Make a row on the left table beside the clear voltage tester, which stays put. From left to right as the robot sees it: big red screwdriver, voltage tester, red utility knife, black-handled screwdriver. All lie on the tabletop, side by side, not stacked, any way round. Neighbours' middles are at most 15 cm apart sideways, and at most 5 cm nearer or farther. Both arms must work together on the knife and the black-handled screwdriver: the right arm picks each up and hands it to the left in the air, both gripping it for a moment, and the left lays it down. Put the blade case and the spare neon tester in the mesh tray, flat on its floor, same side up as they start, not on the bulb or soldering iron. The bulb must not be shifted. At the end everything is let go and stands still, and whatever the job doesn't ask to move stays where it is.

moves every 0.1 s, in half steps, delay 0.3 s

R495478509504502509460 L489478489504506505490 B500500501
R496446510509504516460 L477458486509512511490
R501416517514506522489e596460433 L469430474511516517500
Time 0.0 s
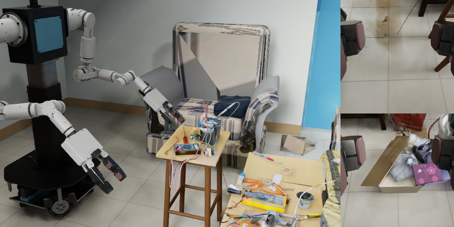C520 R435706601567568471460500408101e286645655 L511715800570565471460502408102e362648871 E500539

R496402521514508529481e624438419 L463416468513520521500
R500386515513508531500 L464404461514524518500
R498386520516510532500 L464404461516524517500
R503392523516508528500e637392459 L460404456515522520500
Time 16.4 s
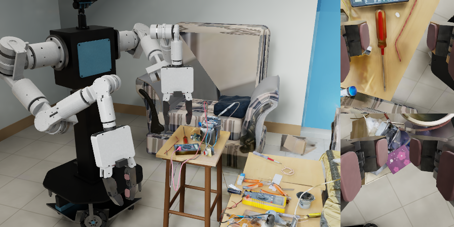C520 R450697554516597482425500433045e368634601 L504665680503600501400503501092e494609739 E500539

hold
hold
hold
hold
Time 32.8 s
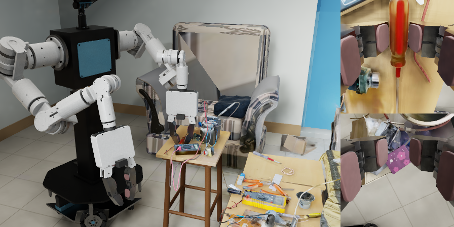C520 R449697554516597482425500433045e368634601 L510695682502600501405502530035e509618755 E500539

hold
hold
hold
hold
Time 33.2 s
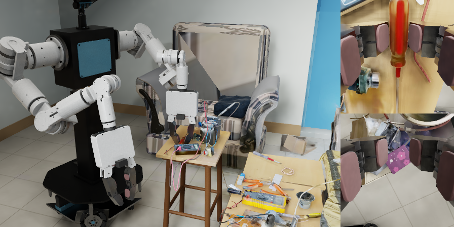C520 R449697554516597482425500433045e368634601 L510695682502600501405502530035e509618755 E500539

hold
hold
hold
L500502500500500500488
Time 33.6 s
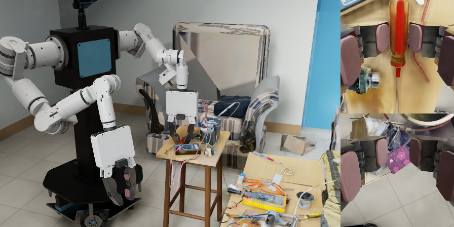C520 R449697554516597482425500433045e368634601 L510695682502600501405502530035e509618755 E500539

L500504500500500500488
L500504500
L500504500500500500505
L500504500
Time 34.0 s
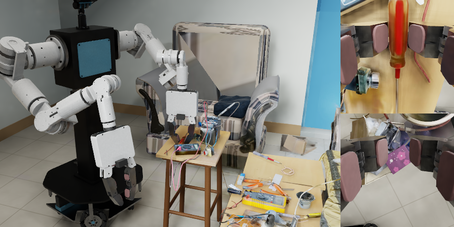C520 R449697554516597482425500433044e368634601 L510695682502600501405502530016e509618755 E500539

hold
L500504500
hold
hold
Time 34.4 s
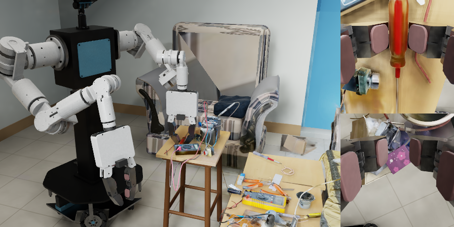C520 R449697554516597482425500433044e368634601 L510695682502600501405502530022e509618755 E500539

hold
hold
hold
hold
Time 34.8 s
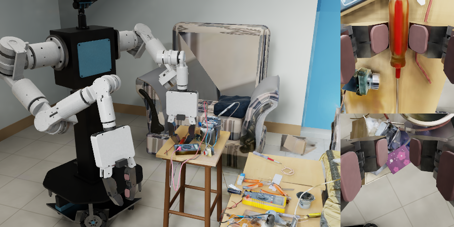C520 R449697554516597482425500433043e368634601 L510695682502600501405502530022e509618755 E500539

hold
hold
hold
hold
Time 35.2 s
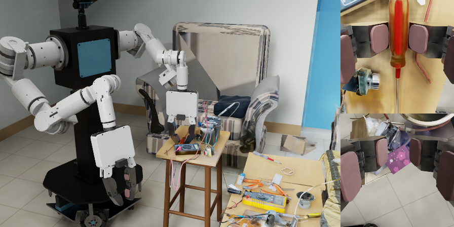C520 R449697554516597482425500433043e368634601 L510695682502600501405502530022e509618755 E500539

hold
hold
hold
hold
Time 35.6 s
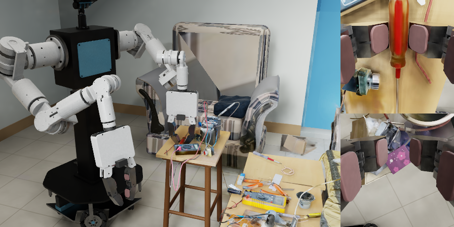C520 R449697554516597482425500433042e368634601 L510695682502600501405502530022e509618755 E500539

hold
hold
hold
hold
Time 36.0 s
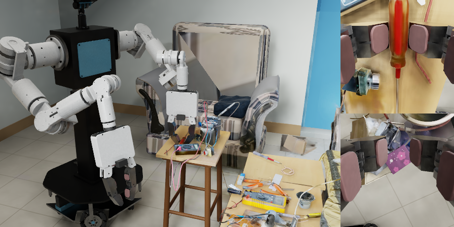C520 R449697554516597482425500433042e368634601 L510695682502600501405502530022e509618755 E500539

hold
hold
hold
hold
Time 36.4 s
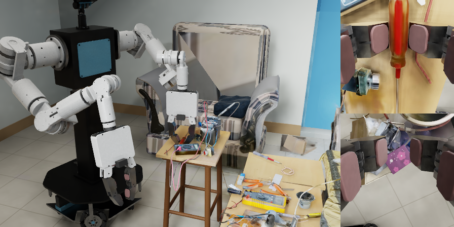C520 R449697554516597482425500433042e368634601 L510695682502600501405502530022e509618755 E500539

hold
hold
hold
hold
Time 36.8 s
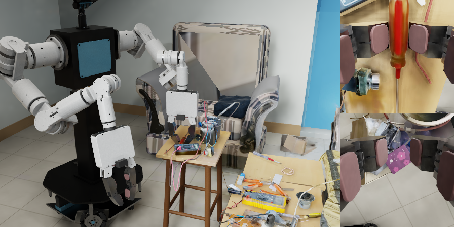C520 R449697554516597482425500433041e368634601 L510695682502600501405502530022e509618755 E500539

hold
hold
hold
hold
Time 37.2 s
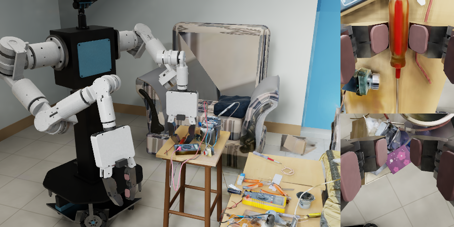C520 R449697554516597482425500433041e368634601 L510695682502600501405502530022e509618755 E500539

hold
hold
hold
hold
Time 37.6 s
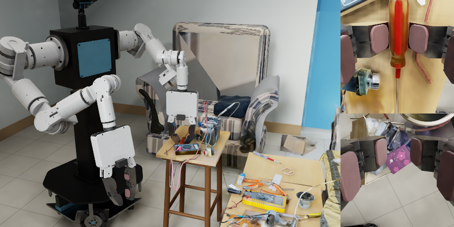C520 R449697554516597482425500433041e368634601 L510695682502600501405502530022e509618755 E500539

hold
hold
hold
hold
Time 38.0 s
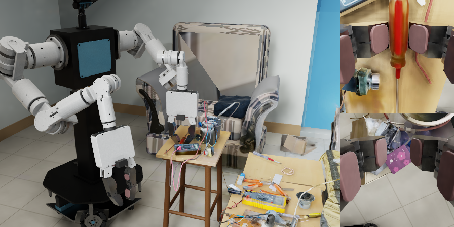C520 R449697554516597482425500433041e368634601 L510695682502600501405502530022e509618755 E500539

hold
hold
hold
hold
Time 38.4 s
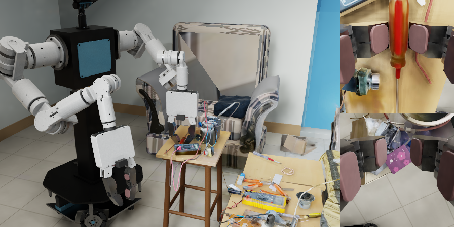C520 R449697554516597482425500433041e368634601 L510695682502600501405502530022e509618755 E500539

hold
hold
hold
hold
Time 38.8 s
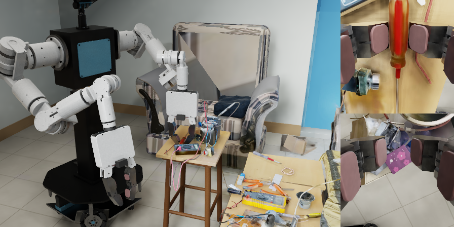C520 R449697554516597482425500433041e368634601 L510695682502600501405502530022e509618755 E500539

hold
hold
hold
hold
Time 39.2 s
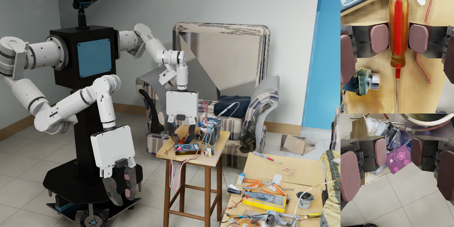C520 R449697554516597482425500433041e368634601 L510695682502600501405502530022e509618755 E500539

hold
hold
hold
L498500501
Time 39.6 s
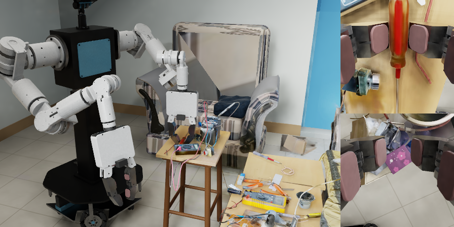C520 R449697554516597482425500433041e368634601 L510695682502600501405502530022e509618755 E500539

L498498501
L500496500
L500496500
L497486500
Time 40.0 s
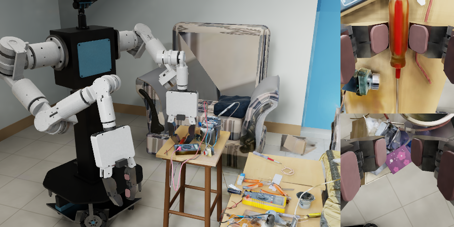C520 R449697554516597482425500433041e368634601 L510695682502600501405502530022e509618755 E500539

L496478501
L496470501
L494468502
L494466502
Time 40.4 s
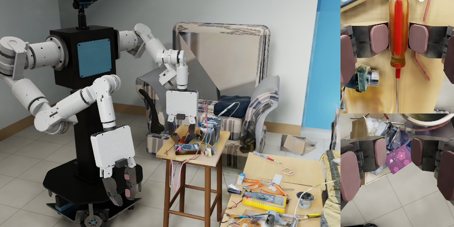C520 R449697554516597482425500433042e368634601 L510693683502600502405501530022e509617755 E500539

L495464504
L497478503
L499494498
hold
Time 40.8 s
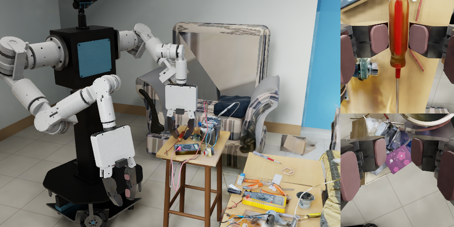C520 R449697554516597482425500433042e368634601 L509686684502600502405501530022e510615754 E500539

hold
hold
hold
hold
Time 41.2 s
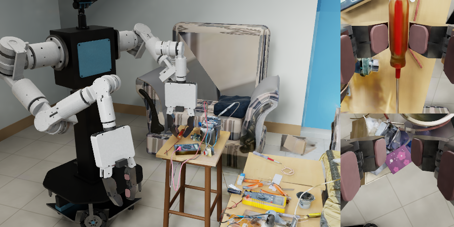C520 R449697554516597482425500433043e368634601 L509685684502600501405502530022e510614753 E500539

hold
hold
hold
hold
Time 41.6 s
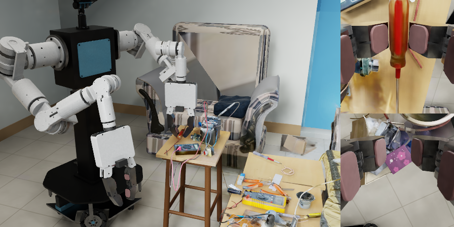C520 R449697554516597482425500433044e368634601 L509685684502600501405502530022e510614753 E500539

hold
hold
hold
hold
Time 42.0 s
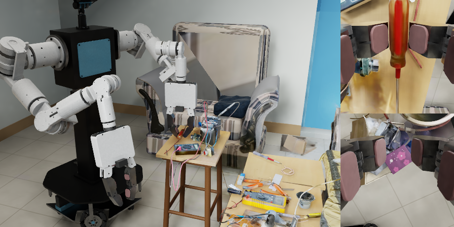C520 R449697554516597482425500433044e368634601 L509685684502600501405502530022e510614753 E500539

hold
hold
hold
hold
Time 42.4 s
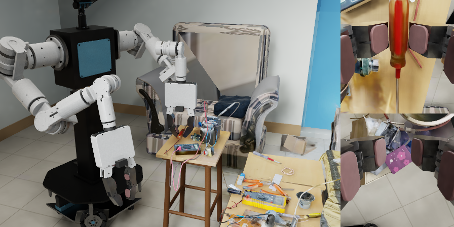C520 R449697554516597482425500433044e368634601 L509685684502600501405502530022e510614753 E500539

hold
hold
hold
hold
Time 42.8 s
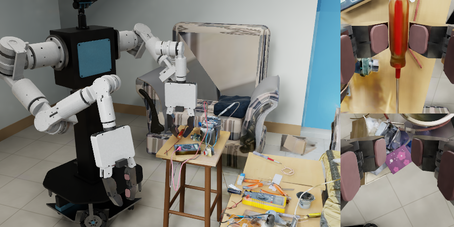C520 R449697554516597482425500433044e368634601 L509685684502600501405502530022e510614753 E500539

hold
hold
hold
hold
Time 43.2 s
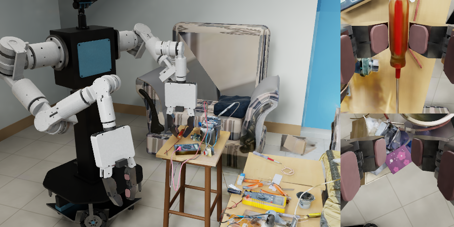C520 R449697554516597482425500433045e368634601 L509685684502600501405502530022e510614753 E500539

hold
hold
hold
hold
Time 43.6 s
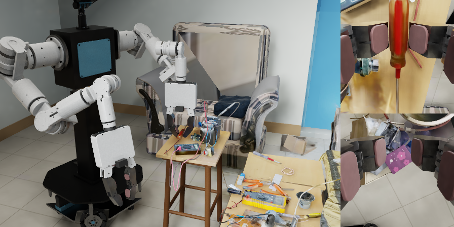C520 R449697554516597482425500433045e368634601 L509685684502600501405502530022e510614753 E500539

hold
hold
hold
hold
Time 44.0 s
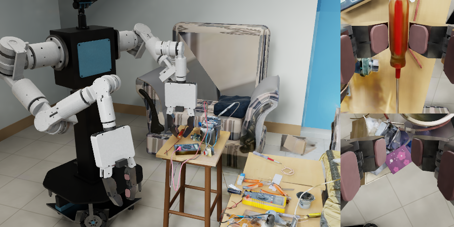C520 R449697554516597482425500433045e368634601 L509685684502600501405502530022e510614753 E500539

hold
hold
hold
hold
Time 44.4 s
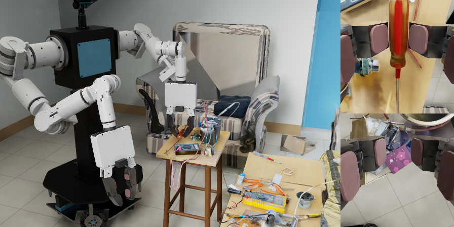C520 R449697554516597482425500433045e368634601 L509685684502600501405502530022e510614753 E500539

hold
hold
hold
hold
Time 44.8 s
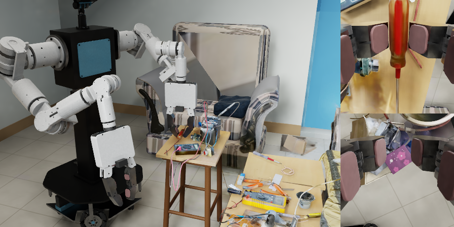C520 R449697554516597482425500433046e368634601 L509685684502600501405502530022e510614753 E500539

hold
hold
hold
hold
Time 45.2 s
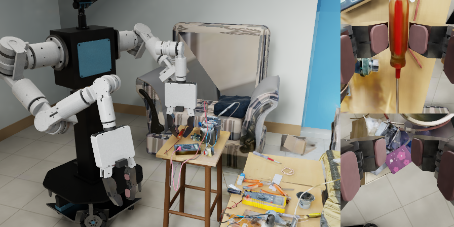C520 R449697554516597482425500433046e368634601 L509685684502600501405502530022e510614753 E500539

hold
hold
hold
hold
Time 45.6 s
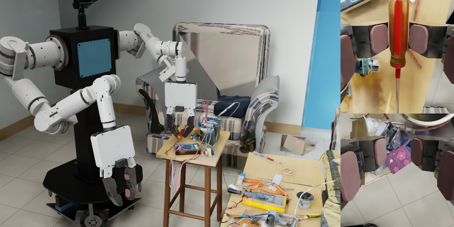C520 R449697554516597482425500433046e368634601 L509685684502600501405502530022e510614753 E500539

hold
hold
hold
hold
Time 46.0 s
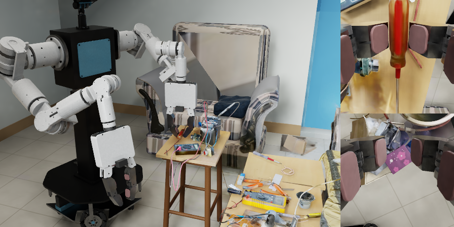C520 R449697554516597482425500433046e368634601 L509685684502600501405502530022e510614753 E500539

hold
hold
L496478508
L493452516
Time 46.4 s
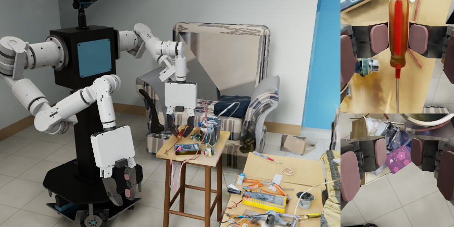C520 R449697554516597482425500433046e368634601 L509685684502600501405502530022e510614753 E500539

L497430534500496500500
L502418550498492501500
L517430569497482500500
L533446587497474500500
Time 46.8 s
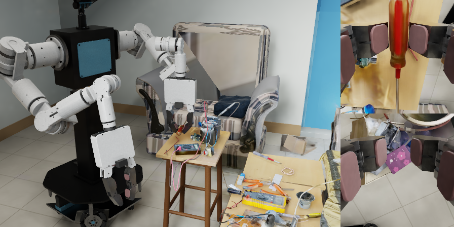C520 R449697554516597482425500433046e368634601 L507676688502600502404501528022e511612754 E500539

L542460595497472503500
L545468595497470503500
L554480593497468500500
L561488592497470500500
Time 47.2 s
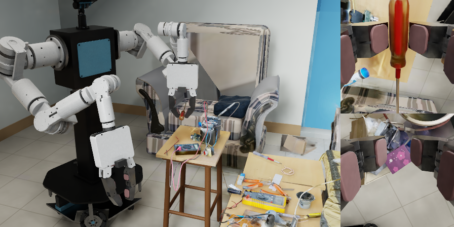C520 R449697554516597482425500434046e368634601 L513663705501600500401501512023e516612760 E500539

L567500590498470501500e548504590
L574508587497468500500e554498603
L581512589499468498500
L578514586500468500500
